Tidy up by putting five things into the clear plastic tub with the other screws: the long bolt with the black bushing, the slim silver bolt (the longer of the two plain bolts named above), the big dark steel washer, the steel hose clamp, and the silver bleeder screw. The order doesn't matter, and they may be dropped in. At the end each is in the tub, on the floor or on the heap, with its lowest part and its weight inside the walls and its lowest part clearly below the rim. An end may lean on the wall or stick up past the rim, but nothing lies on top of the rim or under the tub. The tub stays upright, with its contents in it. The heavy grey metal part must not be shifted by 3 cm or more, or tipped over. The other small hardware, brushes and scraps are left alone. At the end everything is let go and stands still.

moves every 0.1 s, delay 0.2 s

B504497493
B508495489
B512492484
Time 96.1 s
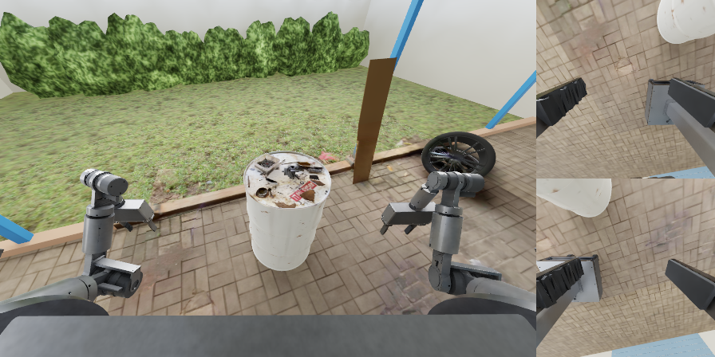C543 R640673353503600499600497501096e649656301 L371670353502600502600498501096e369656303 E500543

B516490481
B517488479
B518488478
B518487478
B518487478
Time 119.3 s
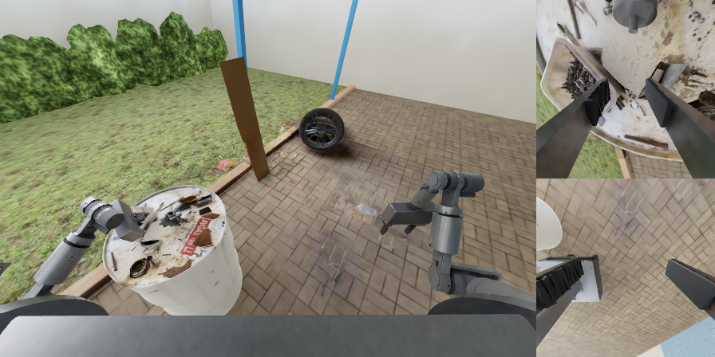C543 R634676354503600499600497500096e642659302 L355692363496597525553523418041e332658279 E500543

L547510466487523501500
L539512472489519500500
L530514479491516501500
L518515487494510501500e514506500
L509515494498504500500e509506494
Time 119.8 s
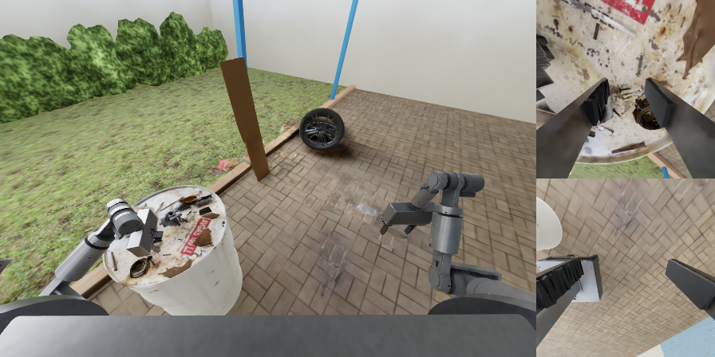C543 R634676354503600499600497500096e642659302 L376698347500600504517504402041e338659284 E500543

L504508496
hold
hold
hold
L499508500500501500484
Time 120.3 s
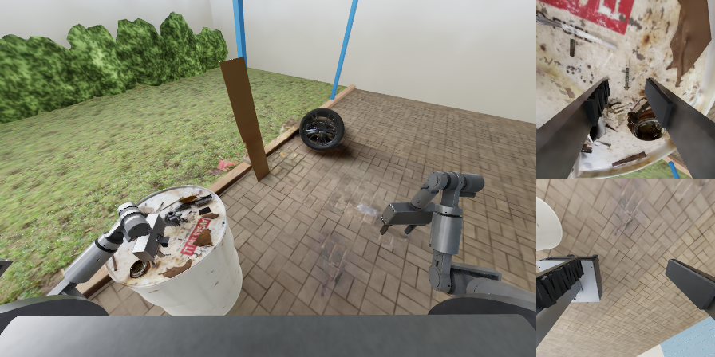C543 R634676354503600499600497500096e642659302 L380702345500600500511500401041e341661283 E500543

L498516500499501500484
L498516499499501500495
L499514499500502500500
L500511499
L500507499
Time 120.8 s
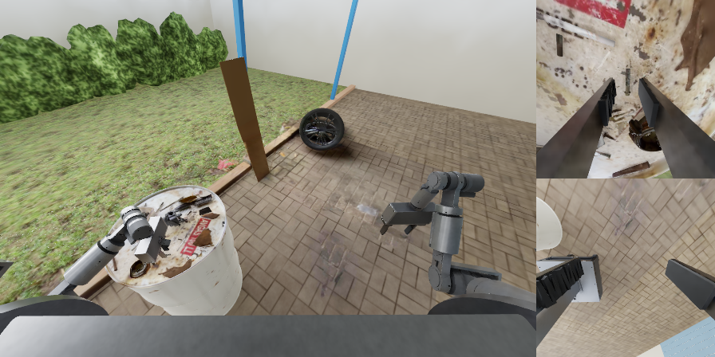C543 R634676354503600499600497500096e642659302 L380709345500600500508500400026e340661281 E500543

L500503500
hold
hold
hold
L500500500500500500475
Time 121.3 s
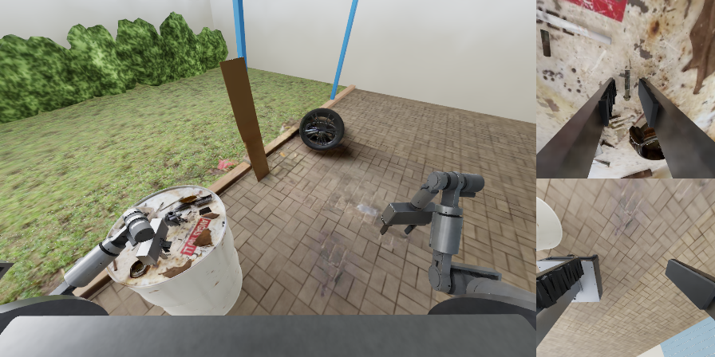C543 R634676354503600499600497500096e642659302 L380711344500600500508500400026e340661280 E500543

L500500500500500500475
hold
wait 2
L499490500
L499480501
L492468509503499501496
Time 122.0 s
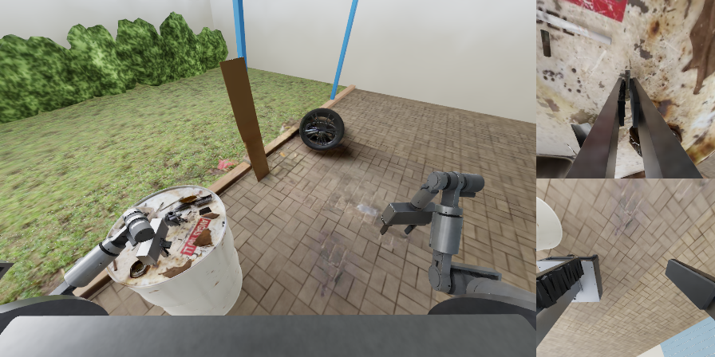C543 R634676354503600499600497500096e642659302 L379709344500600499508499400006e339660282 E500543

L485458515504500502496
L474463525506500502496
L464471535508500502496
L458482538507500502496
L456490540508499503496e482488505
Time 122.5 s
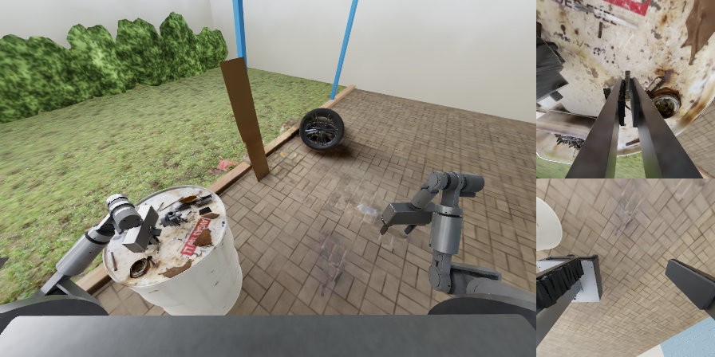C543 R634676354503600499600497500096e642659302 L368691355497600508507508401006e335656289 E500543

L455496539508499503496e483490502
L456500539508500502496
L456502537507499503496
L457505536506499503496
L465509530505500502496
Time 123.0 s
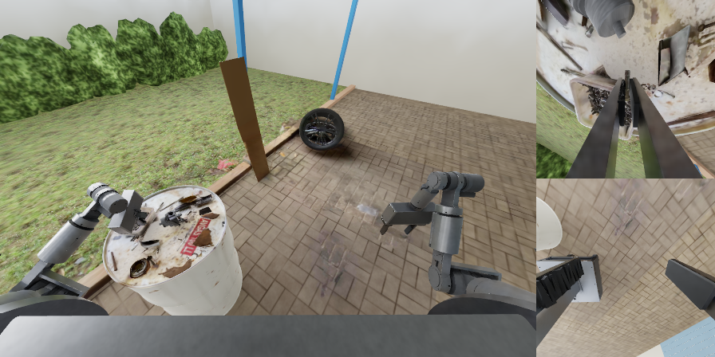C543 R634676354503600499600497500096e642659302 L344690377492597523507524403006e325649291 E500543

L472511523504499501496
L483512513
L492514505
L497508502
hold
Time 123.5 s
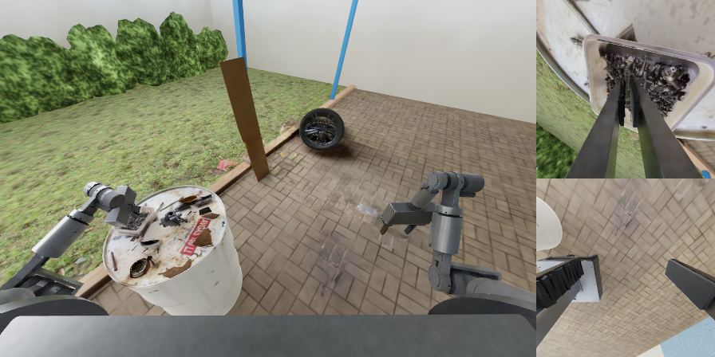C543 R634676354503600499600497500096e642659302 L331696388490595529507530405006e321647291 E500543

hold
hold
L500499500500500501522
L500499500500500501522
L503490501500500500505
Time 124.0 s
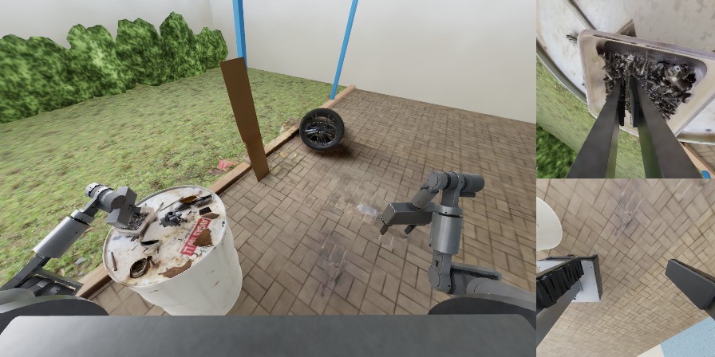C543 R634676354503600499600497500096e642659302 L331696388489595529507530405021e322647292 E500543

L505480502
L521473507499496499500
L537469511498493498500
L549473516497489497500
L556478517496484496500
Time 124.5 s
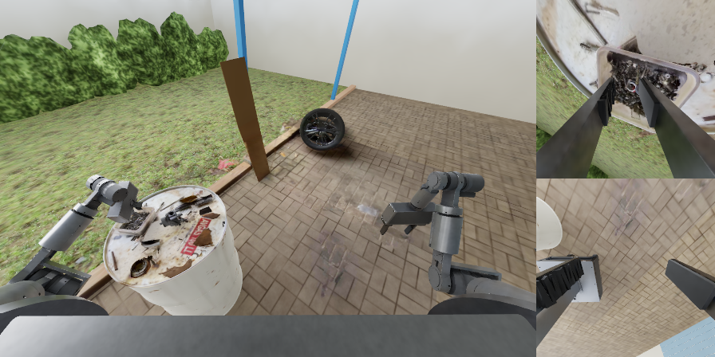C543 R634676354503600499600497500096e642659302 L340685390489596526513527405027e329646301 E500543

L559482518496482495500
L560487518495480494500
L560497518494479494500
L559506517494479494500
L548523513494480495500
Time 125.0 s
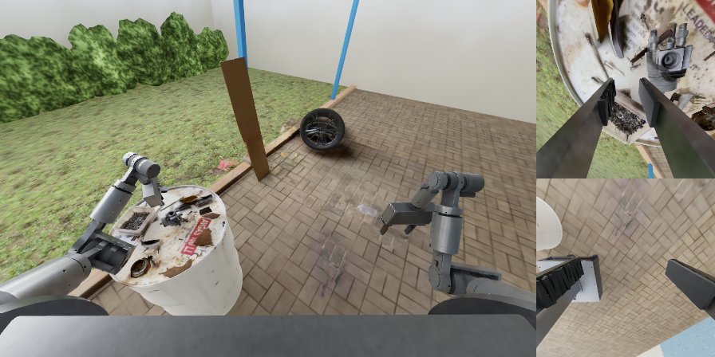C543 R634676354503600499600497500096e642659302 L372679399492599512550514415027e355643322 E500543

L537539510494482495500
L522540505495485496500
L509537501496488497500
L503528500498493498500
L501518499499497500500
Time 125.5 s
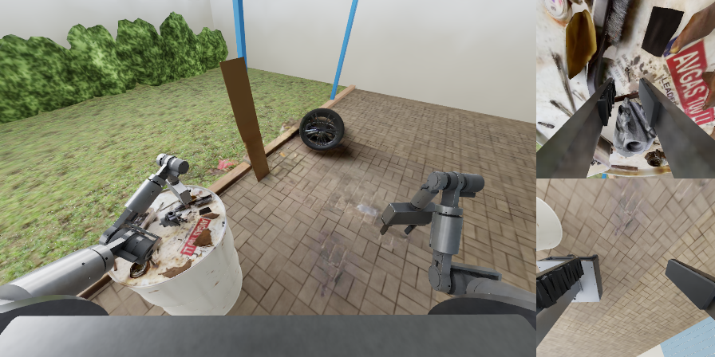C543 R634676354503600499600497500096e642659302 L389698404500600500576501435027e372641328 E500543

L500509499
hold
hold
hold
L499499500500500500540
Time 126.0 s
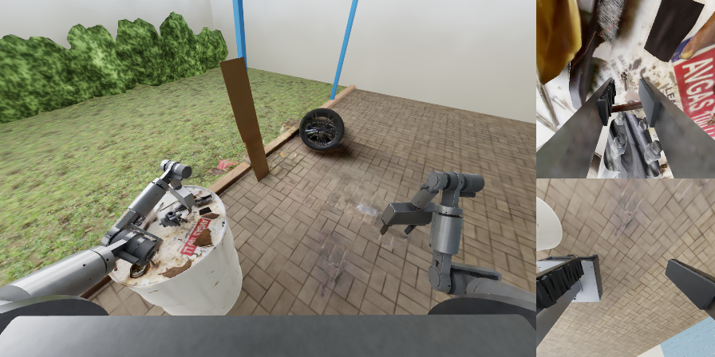C543 R634676354503600499600497500096e642659302 L389703404500600499578500437027e373642327 E500543

L499499500500500500540
L500499501500500500527
L500500501500500500514
hold
hold
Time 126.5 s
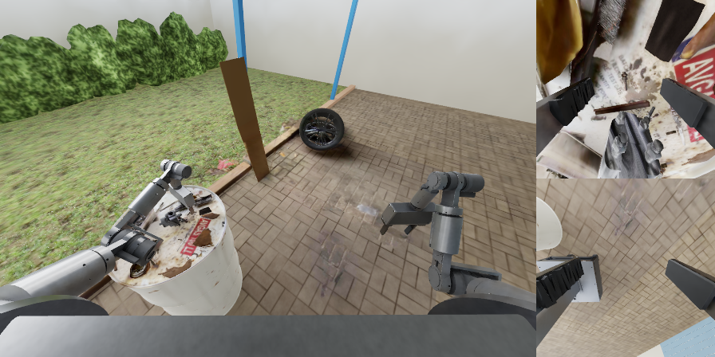C543 R634676354503600499600497500096e642659302 L389702404500600499578500437080e373642327 E500543

hold
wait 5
L498497502500498500460
L495495504500497500460
L492492507500490500473
L491490510500482500483
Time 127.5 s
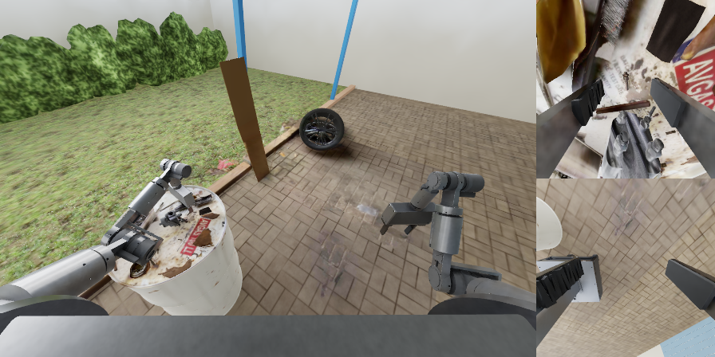C543 R634676354503600499600497500096e642659302 L388702405500600499579500438049e373641328 E500543

L487487512500476500494
L483485512500471500500
L477487508500466500500
L472489503500463500500
L472495494500462500500
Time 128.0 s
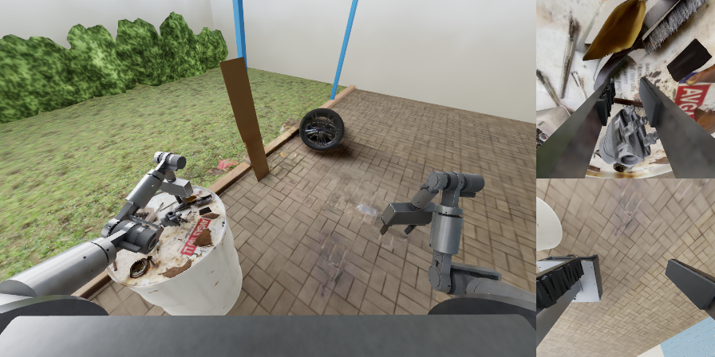C543 R634676354503600499600497500096e642659302 L379695410500600499599500487028e373638332 E500543

L473501487500461500500
L478506485500463500500
L483509484500465500500
L490512485500469500500
L495513486500474500500
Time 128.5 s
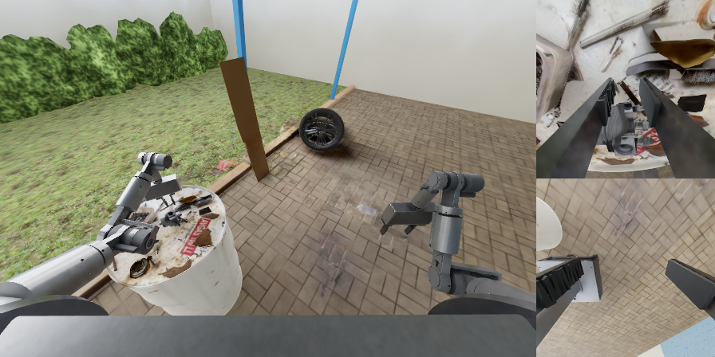C543 R634676354503600499600497500096e642659302 L366695404500600499582500558028e370642328 E500543

L499512488500481500500
L501511491500487500500
L501508494500494500500
L502506495
L501503497
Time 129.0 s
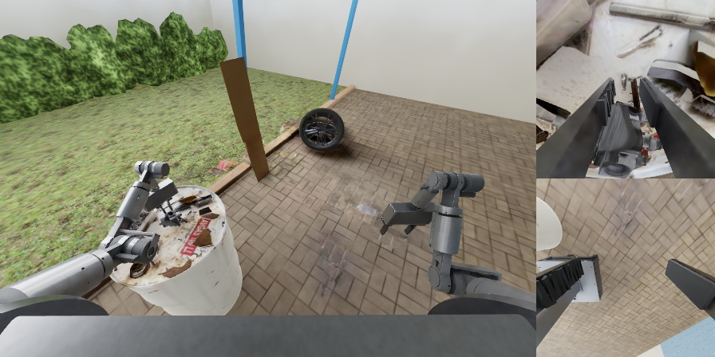C543 R634676354503600499600497500096e642659302 L365701399500600500559500580028e371647323 E500543

hold
hold
hold
L496504503500499500488
L491509505500498500488
L493511503500496500500
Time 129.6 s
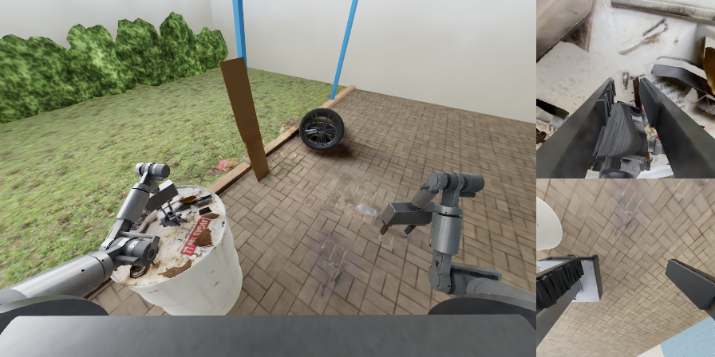C543 R634676354503600499600497500096e642659302 L364703398500600500559500581019e371648321 E500543

L496513501500495500500
L498512500
L500510500500499500500
L500507500
L500504500
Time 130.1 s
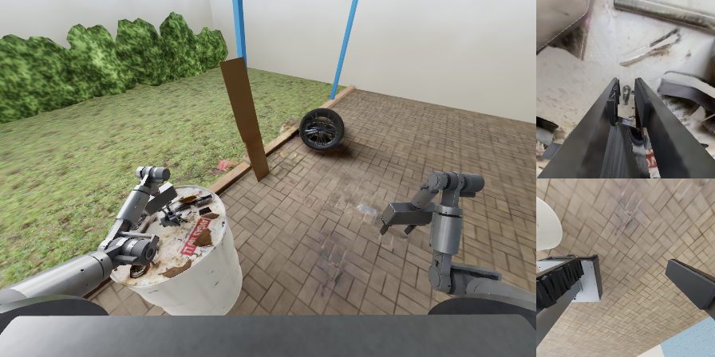C543 R634676354503600499600497500096e642659302 L362709399500600500554500584017e370648321 E500543

L500502500
hold
hold
hold
L500500500500500500484
L500500500500500500484
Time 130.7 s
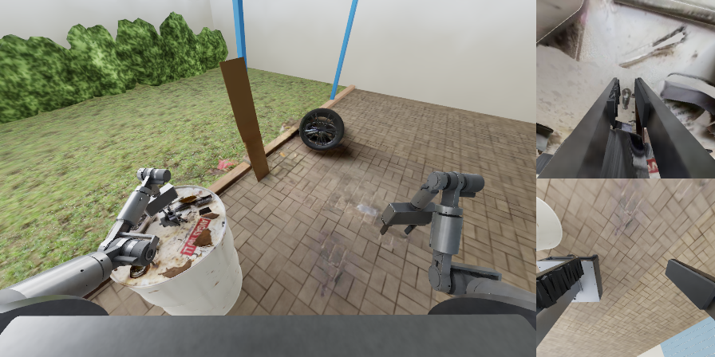C543 R634676354503600499600497500096e642659302 L362711399500600500554500584017e370648321 E500543

L500500500500500500491
L500500500500500500491
L500500500500500500491
L500489500
L500477500
L500460501
L499447501
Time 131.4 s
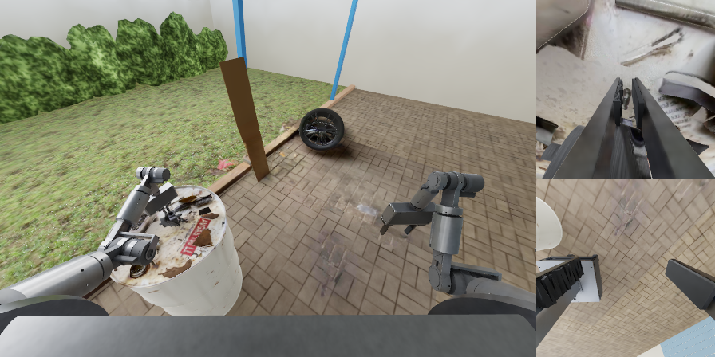C543 R634676354503600499600497500096e642659302 L362707399500600500554500584010e370648322 E500543

L488445498
L477446494
L460474487
L446501482
L445516479
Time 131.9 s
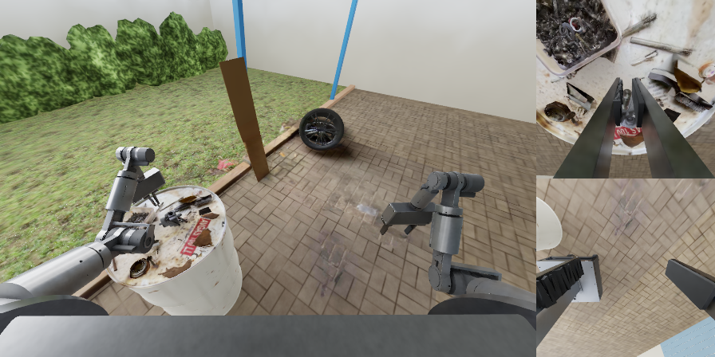C543 R634676354503600499600497500096e642659302 L352681396501600500554500584010e364643325 E500543

L447525480
L456525483
L465522486
L477518490
L487515494
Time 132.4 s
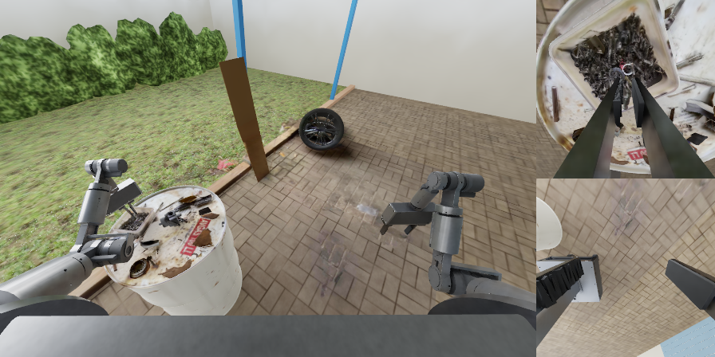C543 R634676354503600499600497500096e642659302 L326692386500600500554499584010e350648317 E500543

L495508498
hold
hold
hold
L500499500500500500540
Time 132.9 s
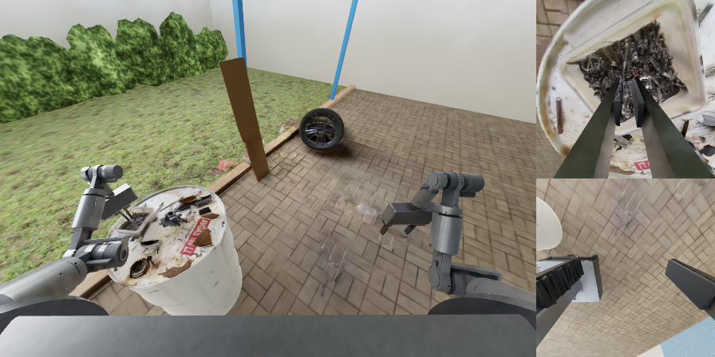C543 R634676354503600499600497500096e642659302 L322696384500600500554500584010e347649314 E500543

L500499500500500500540
L501494499500500500534
L502489498500500500515
L507489492500502500500
L512489487500505500500
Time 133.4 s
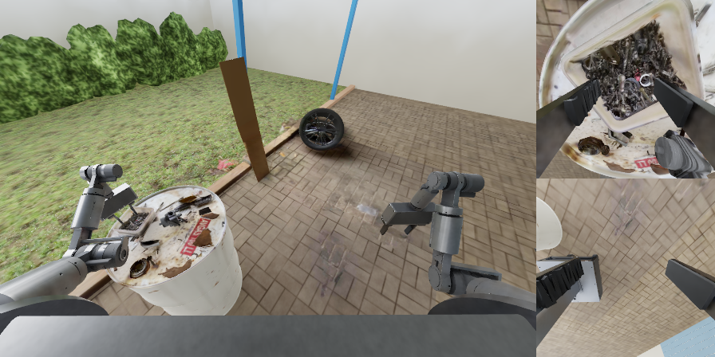C543 R634676354503600499600497500096e642659302 L323694384500600500554500584063e347649313 E500543

L518492481500511500500
L523496475500516500500
L525500473500522500500
L526502472500526500500
L526503471500529500500
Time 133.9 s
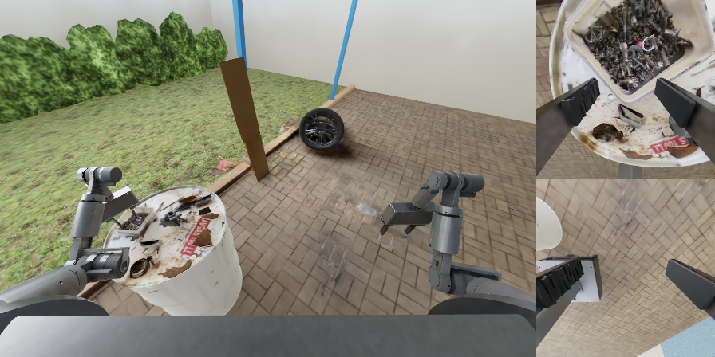C543 R634676354503600499600497500096e642659302 L332690374501600500571500570065e349654307 E500543

L526504471500532501500
L526505471500533501500
L526505470499534500500
L525506470499534500500
L525506471500534500500
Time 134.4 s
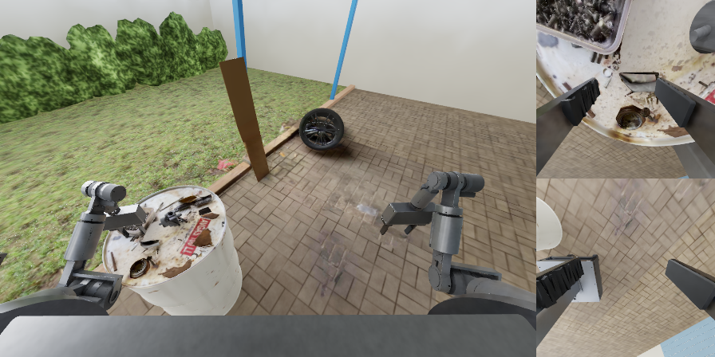C543 R634676354503600499600497500096e642659302 L349692357500600500600500509065e346660291 E500543

L524507473500532501500
L522508474500530501500
L519509477500526500500
L516510481499523500500
L512511485499518500500
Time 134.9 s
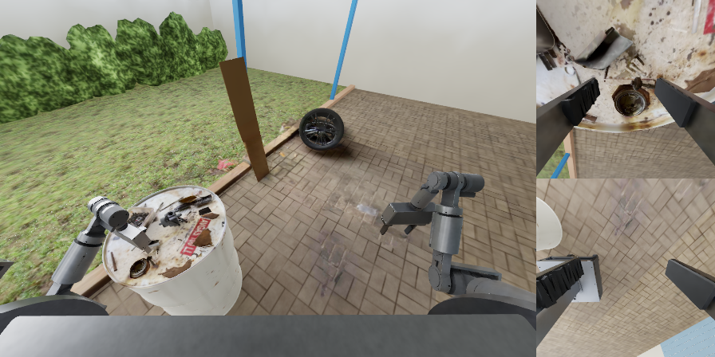C543 R634676354503600499600497500096e642659302 L362696343500600500587500451065e341662279 E500543

L508511489500513500500
L504510494500508501500
L501509497
L501504499e505503496
L500500499e506503498
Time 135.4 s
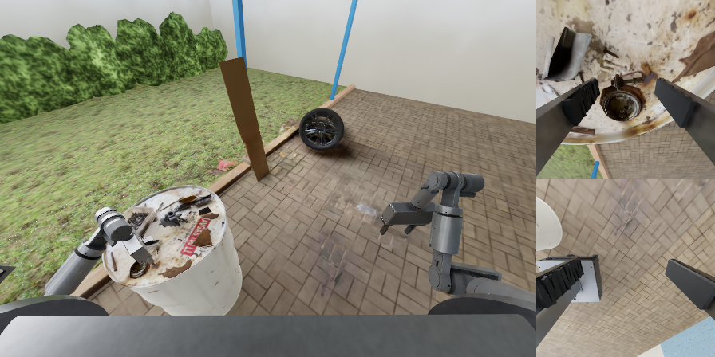C543 R634676354503600499600497500096e642659302 L366702338499600500574500433065e338662273 E500543

hold
hold
hold
L500508500500499499500
L500517501
L500516499500498500500
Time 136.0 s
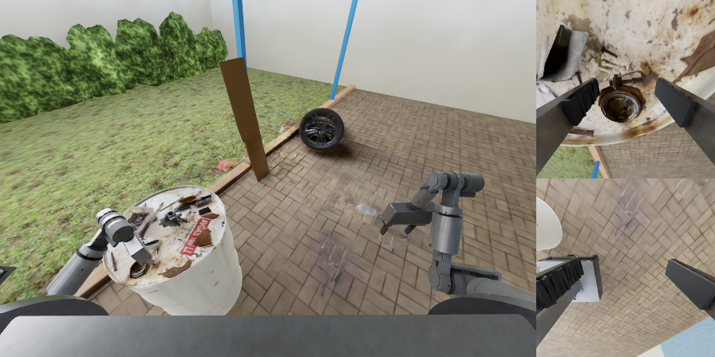C543 R634676354503600499600497500096e642659302 L366704338500600500575500433065e339663272 E500543

L500514499500497500500
L500510499
L500507499
L500504500
hold
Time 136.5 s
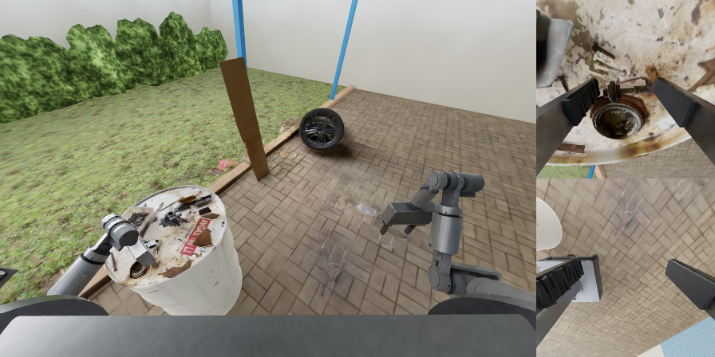C543 R634676354503600499600497500096e642659302 L366711338500600500576500435065e340663268 E500543

hold
hold
L500499500500500500460
L500499500500500500460
L500500500500500500460
L500500500500500500460
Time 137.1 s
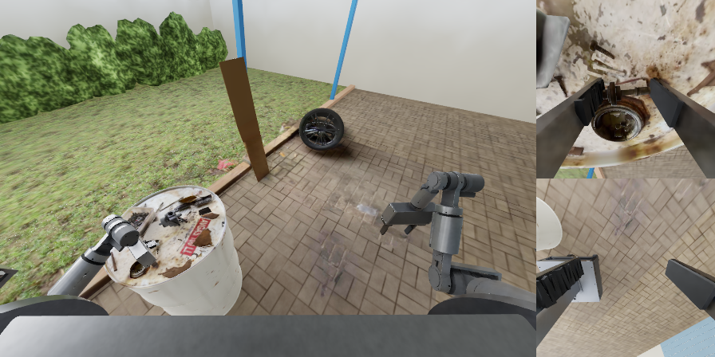C543 R634676354503600499600497500096e642659302 L366711338500600500576500435051e340663268 E500543

L500500500500500500460
L499489500
L499479501
L492467511
L485457519
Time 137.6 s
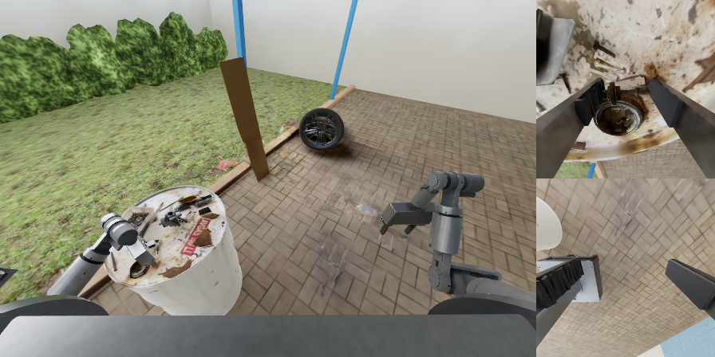C543 R634676354503600499600497500096e642659302 L366706338500600499576500435051e339662272 E500543

L475464533
L467472543
L463482546e490483538
L461490548e489481534
L461495547
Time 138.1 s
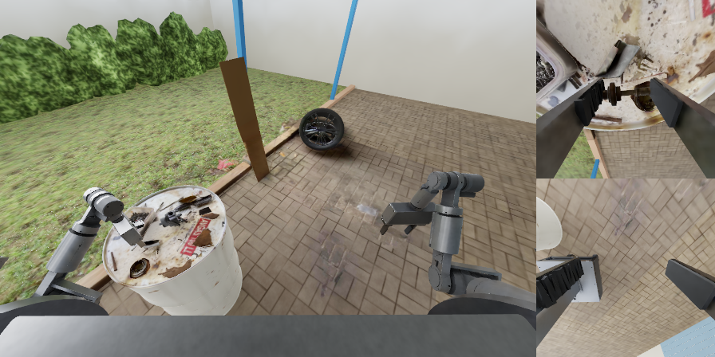C543 R634676354503600499600497500096e642659302 L351690356500600500576500435051e335656290 E500543

L460499547
L461502545
L463504544
L469508537
L475510529
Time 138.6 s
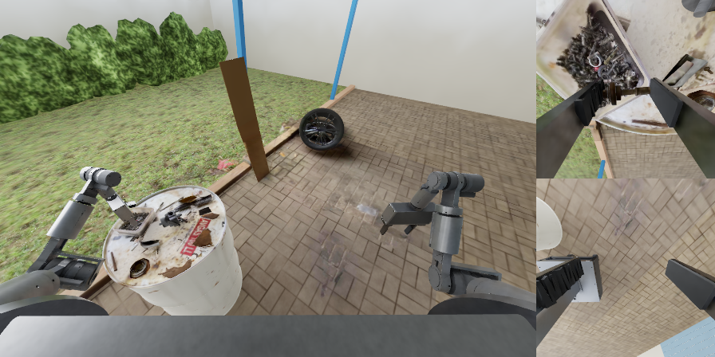C543 R634676354503600499600497500096e642659302 L330691381500600500576500435051e330645306 E500543

L485512517
L493513508
L497507503
hold
hold
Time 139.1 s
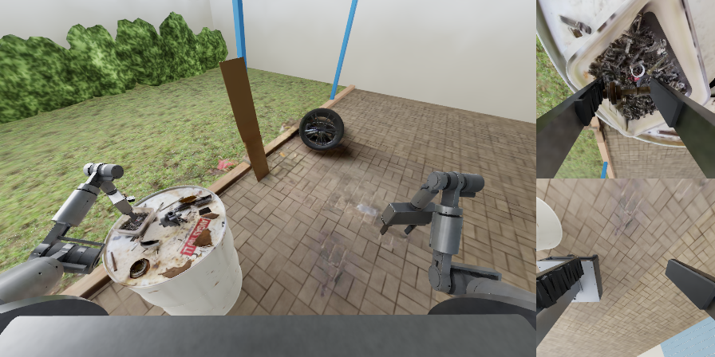C543 R634676354503600499600497500096e642659302 L322696390500600500576500435051e329640313 E500543

hold
L500500500500500500521
L500499500500500500521
L500490500500500500510
L500482500
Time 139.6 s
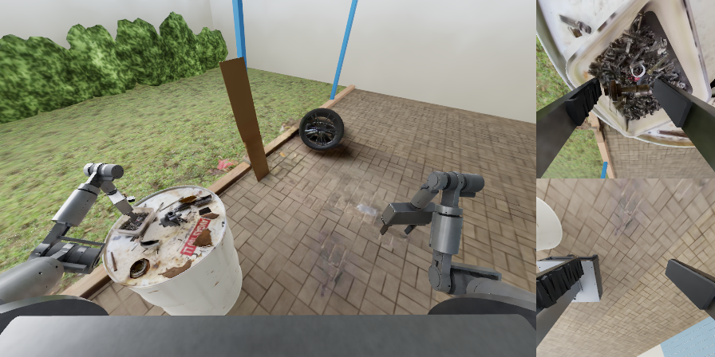C543 R634676354503600499600497500096e642659302 L322696390500600500576500435072e329639313 E500543

L502472497
L504464494
L506467492
L508472489
L507480490
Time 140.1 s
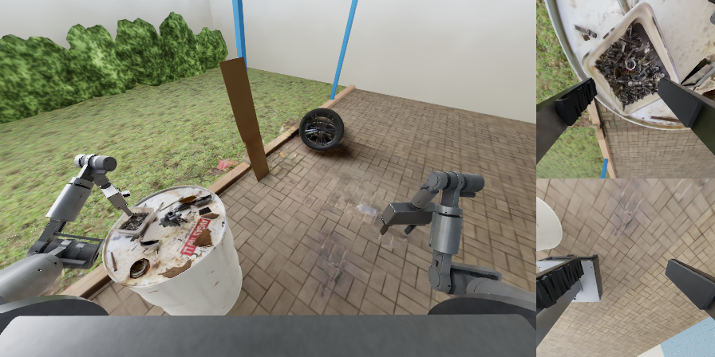C543 R634676354503600499600497500096e642659302 L324681387500600500576500435072e328637314 E500543

L505487493
L503494496
hold
hold
hold
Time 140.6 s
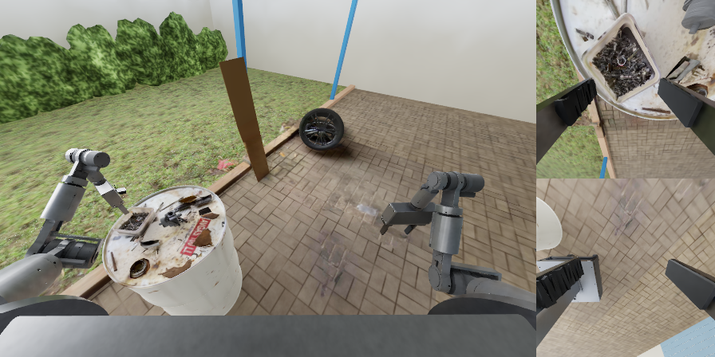C543 R634676354503600499600497500096e642659302 L326675384500600500576500435072e328637314 E500543

hold
hold
hold
hold
hold
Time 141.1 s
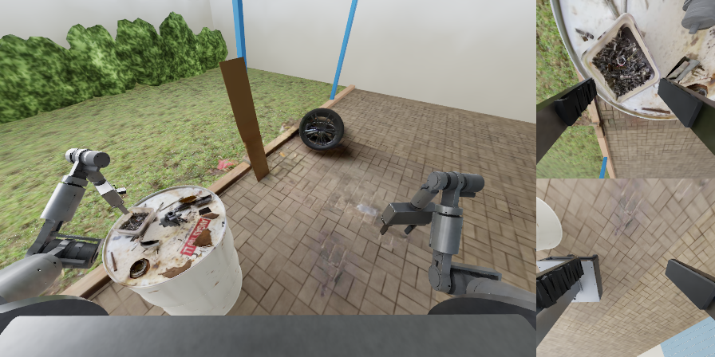C543 R634676354503600499600497500096e642659302 L326675384500600500576500435072e328637314 E500543

hold
hold
hold
hold
hold
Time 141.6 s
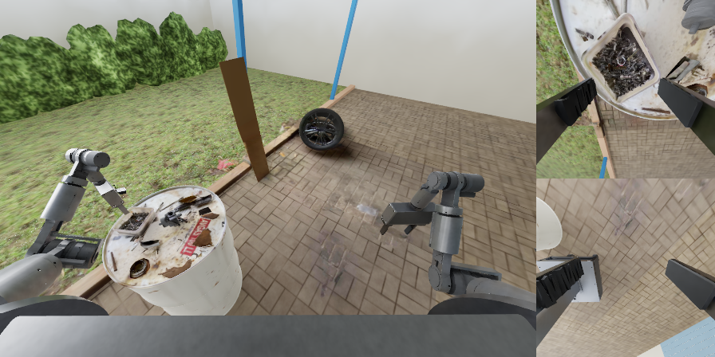C543 R634676354503600499600497500096e642659302 L326675384500600500576500435072e328637314 E500543

done
